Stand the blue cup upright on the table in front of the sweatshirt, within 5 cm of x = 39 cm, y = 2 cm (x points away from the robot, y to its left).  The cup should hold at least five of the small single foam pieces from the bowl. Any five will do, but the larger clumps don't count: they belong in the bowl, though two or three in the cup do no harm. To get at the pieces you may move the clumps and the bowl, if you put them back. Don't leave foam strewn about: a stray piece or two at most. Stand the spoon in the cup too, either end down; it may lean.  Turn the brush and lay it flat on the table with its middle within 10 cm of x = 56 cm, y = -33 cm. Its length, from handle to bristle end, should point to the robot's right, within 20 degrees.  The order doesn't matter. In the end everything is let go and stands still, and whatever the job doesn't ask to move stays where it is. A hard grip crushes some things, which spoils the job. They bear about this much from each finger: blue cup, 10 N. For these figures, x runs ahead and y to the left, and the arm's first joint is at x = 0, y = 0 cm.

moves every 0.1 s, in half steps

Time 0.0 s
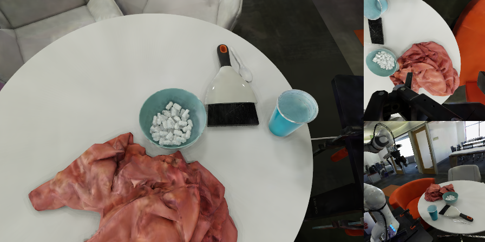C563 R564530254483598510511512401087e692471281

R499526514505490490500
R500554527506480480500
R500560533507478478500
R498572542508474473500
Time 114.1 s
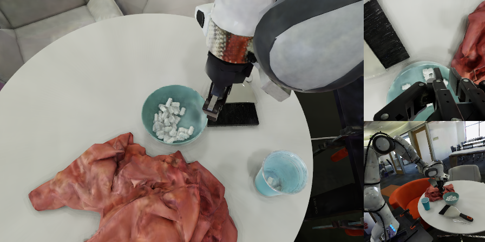C563 R517614313495599485462484409017e608476295

R429522541486472505500
R429534538484468506500
R426540538483466508500
R441534527486474508500
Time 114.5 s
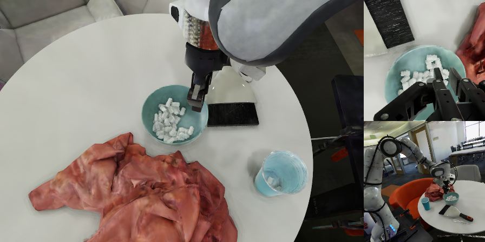C563 R509618319497598480475480405016e601483300

R451540518487478507500
R460540507487482507500
R466538501487484507500
R470534500488486508500
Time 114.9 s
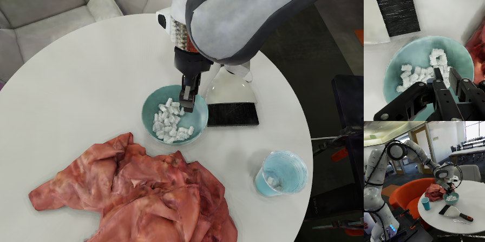C563 R505623321498597478482478404016e596488303

R474528502490488507500
R477522502490490507500
R479518501490492507500
R480516499490492507500
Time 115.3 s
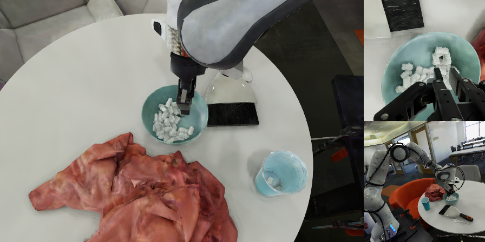C563 R503628322499597476486476404016e593493305

R480514499490492507500
R482514501490492507500
R483508499491494505500
R487504498493496507500
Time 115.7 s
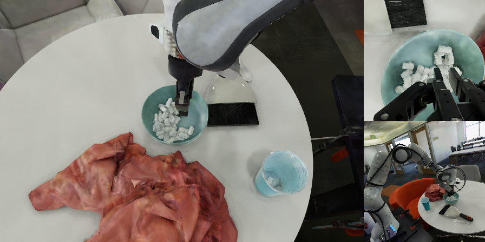C563 R502631322500597475488476404016e592495306

R489500497493496507500
R489496497493496507500
R490496498493498507500
R490496498493498507500
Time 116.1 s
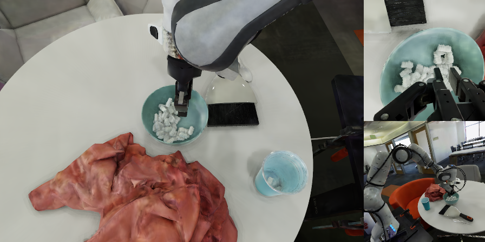C563 R502631322499597474489475404017e592495307

R493498498494498505500
R494498500496498504500
hold
hold
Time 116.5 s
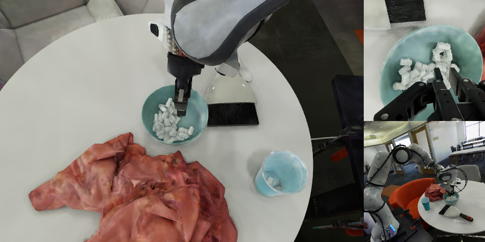C563 R501630322497596472490472405017e592495308

hold
hold
hold
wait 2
R500526494503494500500
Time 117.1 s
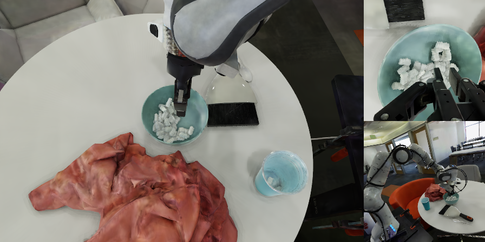C563 R501630322497596472491472405017e592496308

R499548490506488500500
R498562486507484499500
R495566488508482500500
R493552493508486500500
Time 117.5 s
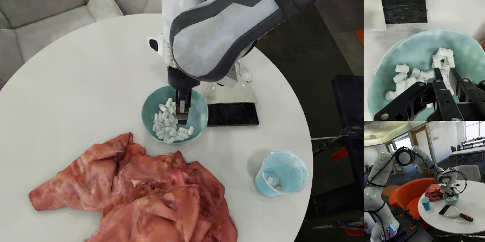C563 R501638319499596472496472404017e589499308

R492542497508490500500
R493532501508494500500
R494526503507496502500
R494518503507496502500
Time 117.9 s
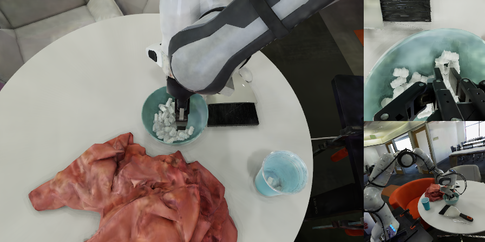C563 R501642318500596473498473404017e587502308

R496518501506496500500
R496518501506496500500
R496518501506496500500
R496518501506496500500
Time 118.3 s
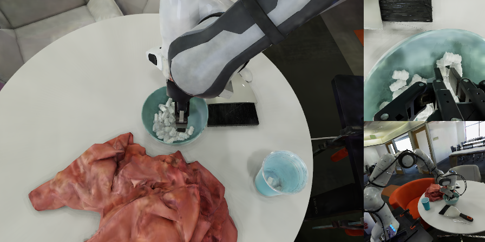C563 R501644318500596473499473404017e587504308

R496518501507498502500
R496514501507498502500
R497510503507498502500
R497506503506498500500
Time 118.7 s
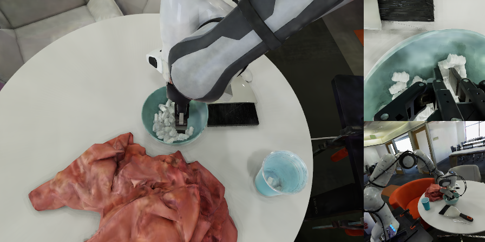C563 R501646318500596473499473404017e586505308

R497504503506498500500
R497502503506498500500
R498502504506498500500
hold
hold
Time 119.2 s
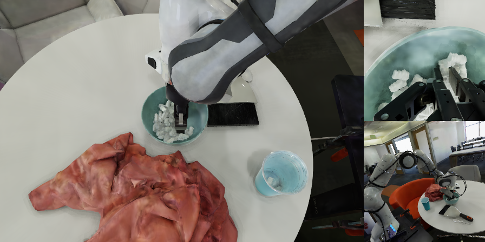C563 R500646318500597474500474403017e586505308

hold
hold
R503500503
hold
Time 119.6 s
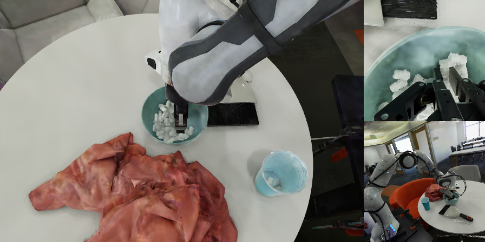C563 R500647318500597475501475403017e586505308

hold
hold
hold
hold
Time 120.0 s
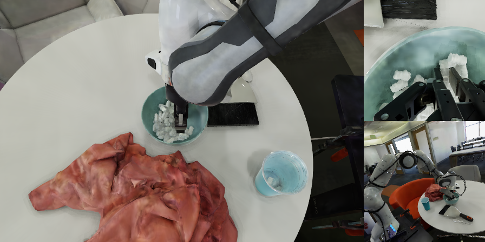C563 R500647318500597475500475403017e586505308

R501498499500500500483
R501498499500500500483
R501498499500498500486
R501498499500498500491
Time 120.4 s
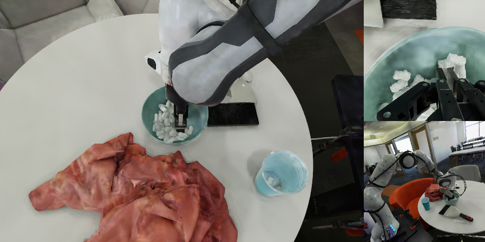C563 R500647318500597475500475403009e586505308

R501498499500500500491
R501498499500500500491
R503498500
R503498500
R503498500
R503498500
R503498500
R503498500
R501498499
R501498499
R500492506
R500486511
R498456521
R499426528
R501394534
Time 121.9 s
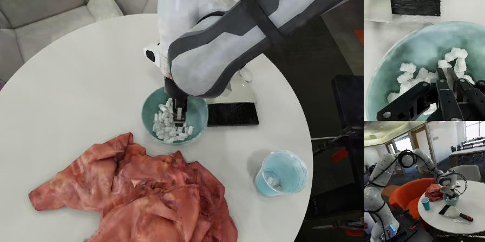C563 R499643321499597477500477403009e586503308

R506372536
R509400524
R512438513
R515476502
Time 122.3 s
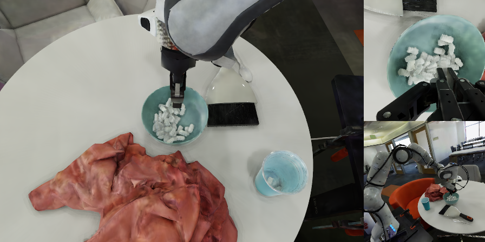C563 R498627325498597477500477403009e592495307

R516500496
R510506496
hold
R496498498
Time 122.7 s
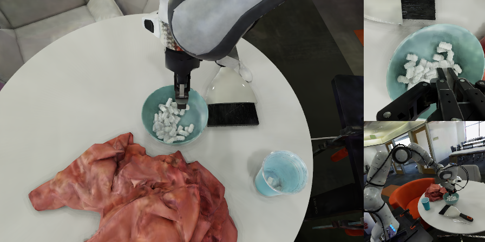C563 R501628325501597476500476403009e592495307

R493496501
R493496501
R493498501
R493498501
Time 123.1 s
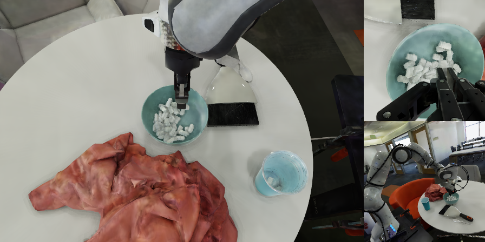C563 R501628325500597476500476403009e592495308

R494498500
R496500501
hold
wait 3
R529472478504514499491
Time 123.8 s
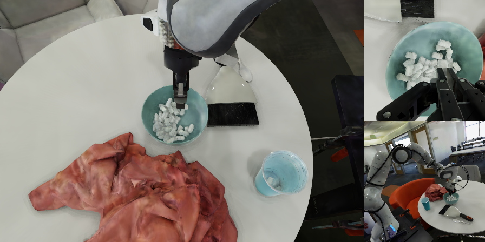C563 R500627325500597475499475403009e593494307

R558442454507530496491
R580430439512536495491
R592426431514536498491
R599432433516534499491
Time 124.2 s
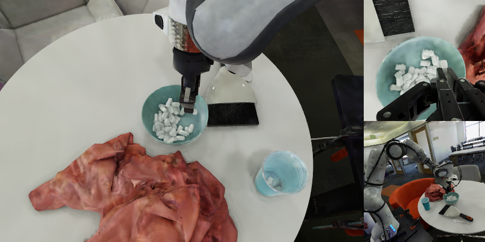C563 R506620317500598478483478404009e599486303

R587450452513526499491
R591464457513526499491
R591474457513528499491
R597480451516532499491
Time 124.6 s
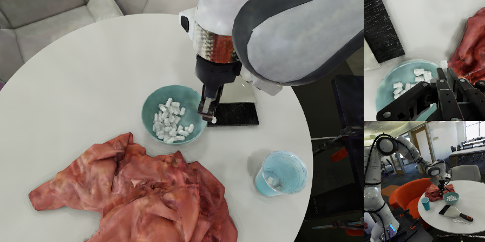C563 R517615310500598483469483406009e607477296

R581482458514524501491
R582484454513524502491
R585486451511526500491
R594490448511530500491
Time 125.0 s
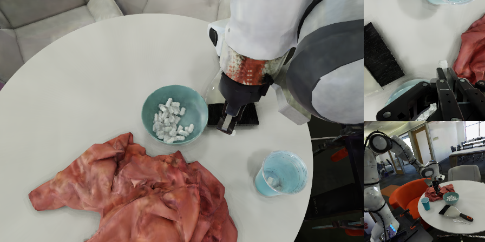C563 R527615303500599488457489410009e614472291

R578490458510524502491
R580490456511524503491
R582488454511526503491
R587490450511528503491
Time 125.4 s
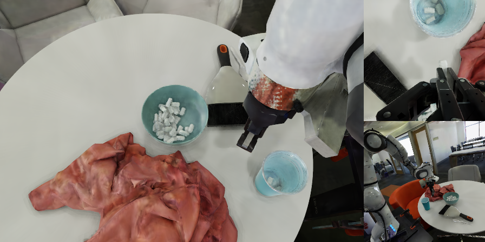C563 R536615295501600493446494416009e620469288

R577488456508524503491
R569488460507522505491
R562488467507520505491
R555490471506518503491
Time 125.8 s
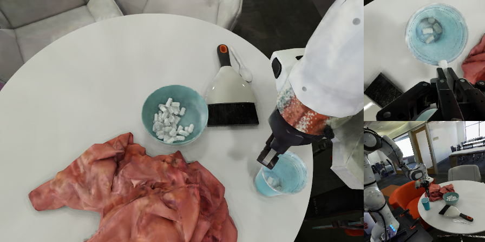C563 R545615289502600496437498422009e626466286

R549490474504514504491
R541490476504512504491
R535492482503510506491
R530492483503508506491
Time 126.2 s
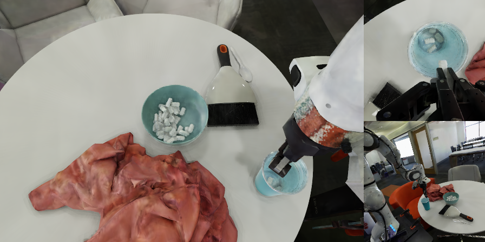C563 R549615287502600498433500426009e629465285

R528492483501508504491
R526492481501506504491
R526492481501506504491
R522494482501504504491
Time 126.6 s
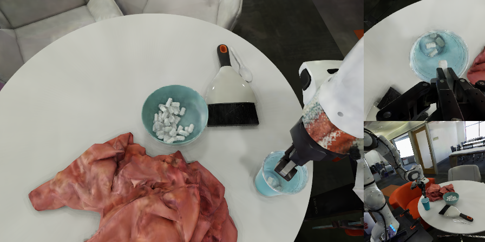C563 R552614285502600499430501428009e631465284

R518494487500504506491
R515494489
R512494492
R512492492
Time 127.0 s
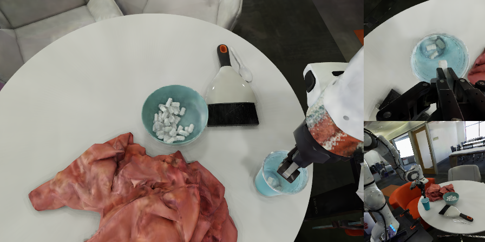C563 R553615285502600500429501429009e632465284

R509492492
R510494493
R507494496
R504496499
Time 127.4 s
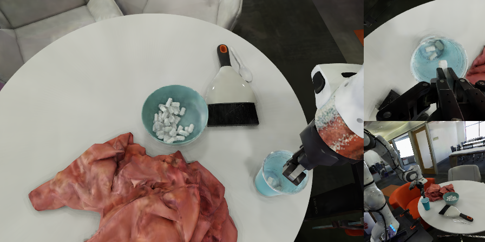C563 R554614283500600500429500429009e634464284

hold
hold
hold
R497504500
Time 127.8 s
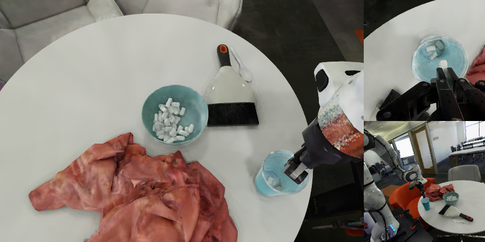C563 R554613284500600499429499430009e635464284

R497504500
R499504499
R497504500
R497504500
R497504500
R497516500
R497528500
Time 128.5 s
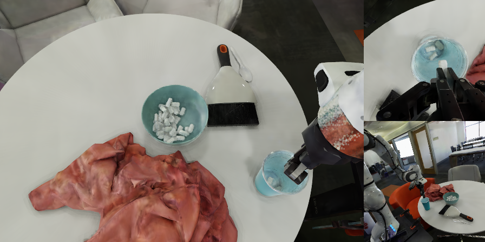C563 R554614284499600499429499430009e634464284

R497554500
R499576499
R500582500
R500582500
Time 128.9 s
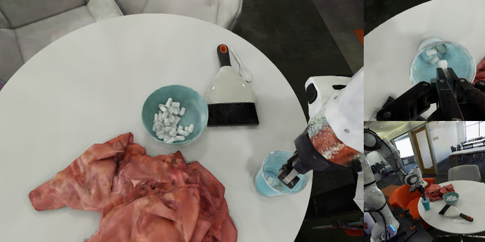C563 R554621283499600499429499430009e627466284

R497560500
R493540501
R490522501501498499514
R489512502501498499509
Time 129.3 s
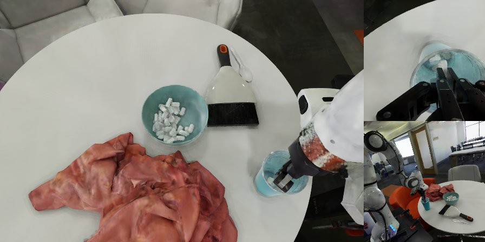C563 R555629283500600499429499430013e619469284

R490504501500498500509
R490502501
R491456505
R491410511
